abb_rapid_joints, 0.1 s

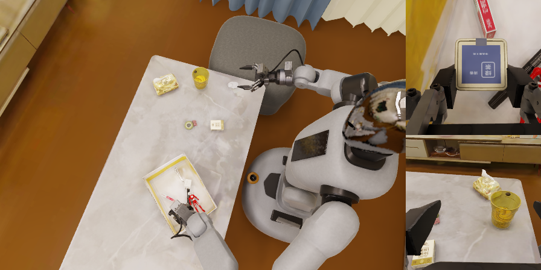R joints -112 66 58 125 32 -6 -16, 381 -352 264, 95 14 -28, 14 -99 -1, 98. L joints -22 -30 99 -98 -91 18 -16, 479 301 54, 41 -15 -90, -43 -90 -5, 46. Camera 361 324 1360, 8 -30 -95, -96 -29 1
T_ROB_R: MoveAbsJ [-112.4,65.9,57.8,124.9,31.7,-6.1,-15.6], vmax, fine, tool0;
T_ROB_R: g_MoveTo 98.4;
T_ROB_L: MoveAbsJ [-22.2,-30.1,99.1,-97.5,-91.3,18.0,-15.8], vmax, fine, tool0;
T_ROB_L: g_MoveTo 46.5;

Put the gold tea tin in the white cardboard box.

T_ROB_L: MoveAbsJ [-21.2,-31.3,99.0,-96.2,-92.4,17.6,-16.5], vmax, fine, tool0;
T_ROB_L: g_MoveTo 0.1;
